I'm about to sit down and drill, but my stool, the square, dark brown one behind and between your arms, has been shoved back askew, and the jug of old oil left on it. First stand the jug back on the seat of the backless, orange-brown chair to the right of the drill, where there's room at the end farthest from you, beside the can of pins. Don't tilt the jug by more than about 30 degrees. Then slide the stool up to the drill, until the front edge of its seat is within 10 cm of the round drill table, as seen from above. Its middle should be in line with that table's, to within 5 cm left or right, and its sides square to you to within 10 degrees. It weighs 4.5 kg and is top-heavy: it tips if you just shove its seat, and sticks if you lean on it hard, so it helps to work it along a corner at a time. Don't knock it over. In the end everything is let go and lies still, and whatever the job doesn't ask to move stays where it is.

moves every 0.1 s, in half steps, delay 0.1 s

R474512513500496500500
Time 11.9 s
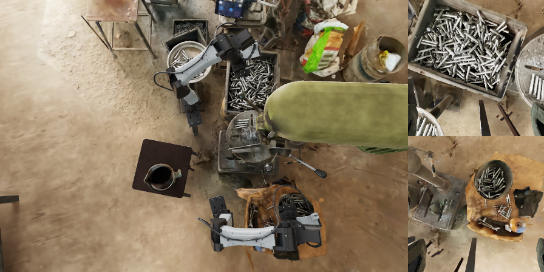C579 R594758212543589514529501404098 L547758382543589512527500404098

R452524525499492502500
R431524535498488499500
R449504526501494493500
R452508525501492493500
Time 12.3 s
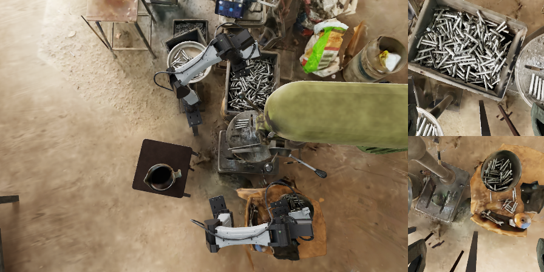C579 R587763216538591516535501406098 L547758382543589512527500404098

R448520530501490496500
R436532538501484498500
R453516526501490496500
R455516528501488496500
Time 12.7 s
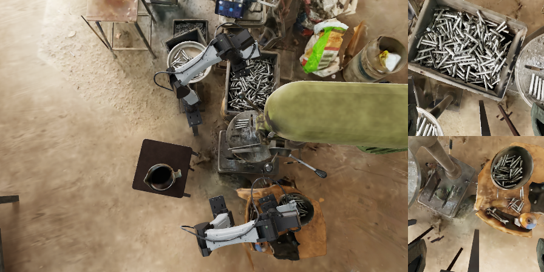C579 R577767221537591519543501410098 L547758382543589512527500404098

R452524534500482497500
R442532540501478498500
R442528543503472497500
R442528546503470497500
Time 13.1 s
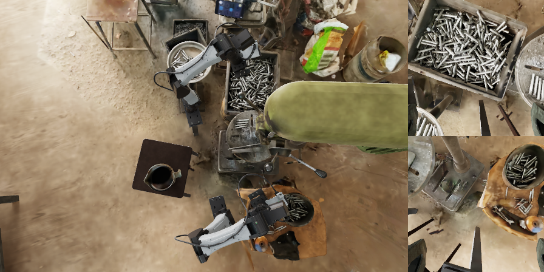C579 R568773228534591523555501417098 L547758382543589512527500404098

R456520536501476498500
R453518536501474498500
R447518540501468498500
R461510530503476497500
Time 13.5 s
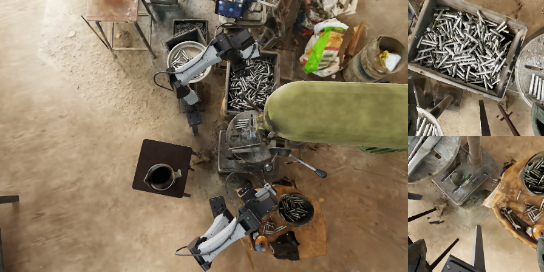C579 R559778235528592529571501429098 L547758382543589512527500404098

R459508529503476497500
R450510534503470497500
R437512540503462497500
R435508540505460497500
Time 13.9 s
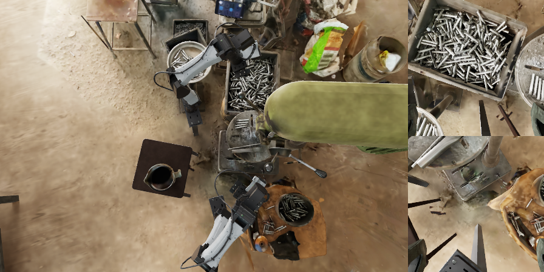C579 R550781241521592534584500445098 L547758382543589512527500404098

R436502541508460496500
R433500541508460496500
R432500543507460498500
R432502543506462499500
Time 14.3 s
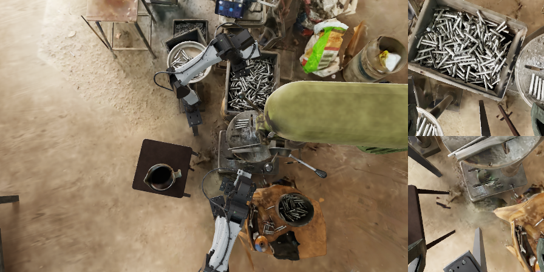C579 R538782249512590541596500471098 L547758382543589512527500404098

R453502529503476500500
R452506528503476500500
R442508533503472500500
R447506527503476500500
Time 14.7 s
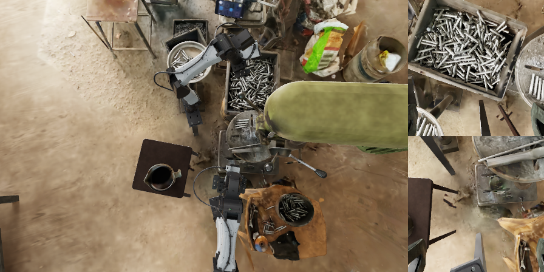C579 R530782254505589545599500488098 L547758382543589512527500404098

R443508523500476500500
R436510525501474498500
R437506524503474500500
R434508519503476500500
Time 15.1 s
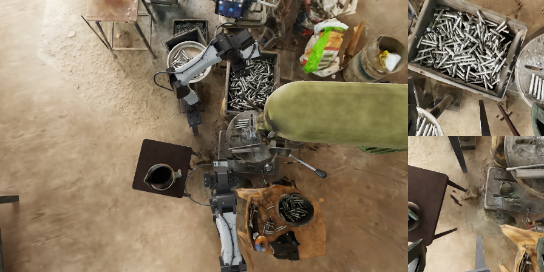C579 R517784260496589545600500509098 L547758382543589512527500404098

R428508516503474500500
R429508515502474501500
R427508511502476501500
R423506510502476501500
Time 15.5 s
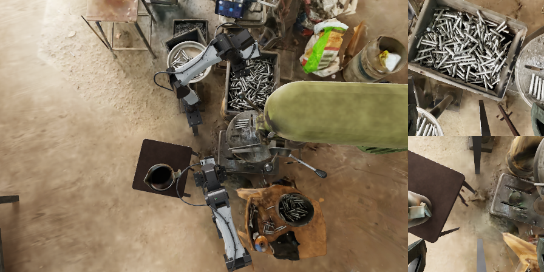C579 R505786263488589544597500526098 L547758382543589512527500404098

R416504509504474501500
R445500507504484501500
R444494506504486501500
R434494506506484502500
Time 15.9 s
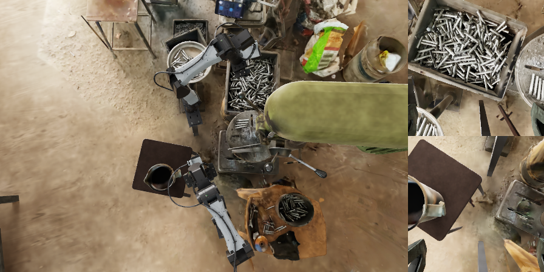C579 R494788263482589542592500540098 L547758382543589512527500404098

R415494506506478505500
R438486510506486505500
R437482505506486505500
R422478504508484506500
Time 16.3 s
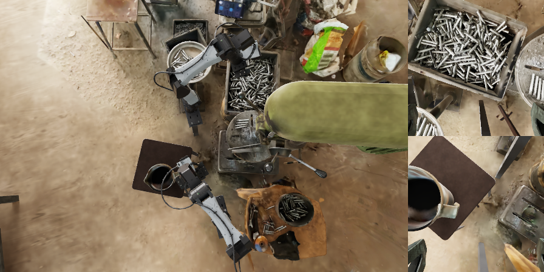C579 R482791263477590538586500551098 L547758382543589512527500404098

R413480502509482508500
R435482504508488506500
R446480503508490506500
R448478504508492506500
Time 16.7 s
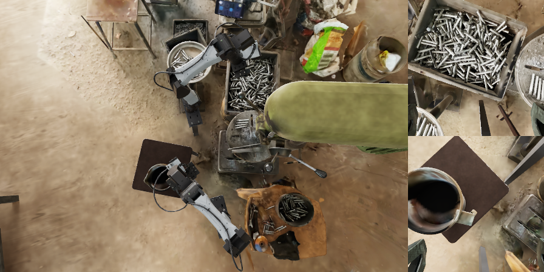C579 R471792261473589536580500560098 L547758382543589512527500404098

R448478501508492506500
R455480502508494506500
R461478504507496508500
R467476506507498508500
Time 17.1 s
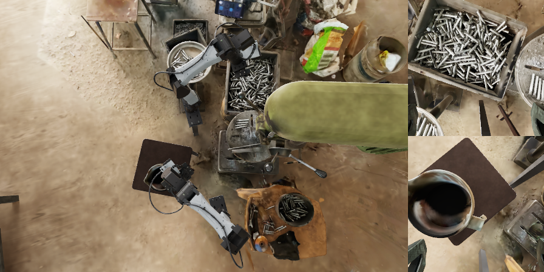C579 R465793260470589535576500565098 L547758382543589512527500404098

R468476508505498507500
R467476506505498507500
R467478506507498508500
R468478505507498508500
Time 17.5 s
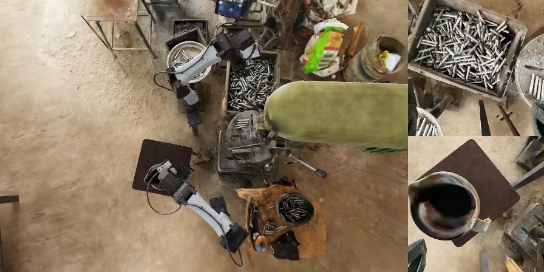C579 R462793259469589535574500567098 L547758382543589512527500404098

R475478506505500507500
R481478508506500505500
R484476510506502505500
R484474510505502507500
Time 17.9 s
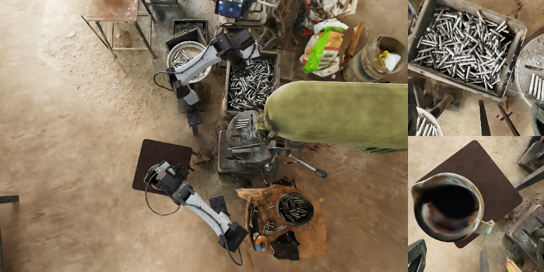C579 R460794259468588534573500568098 L547758382543589512527500404098

R484474510505502507500
R485474509505502507500
R489482507505502504500
R495490503
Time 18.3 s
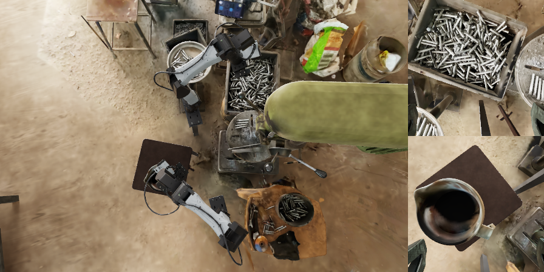C579 R459791260467587536574500568098 L547758382543589512527500404098

R497494503
hold
hold
hold
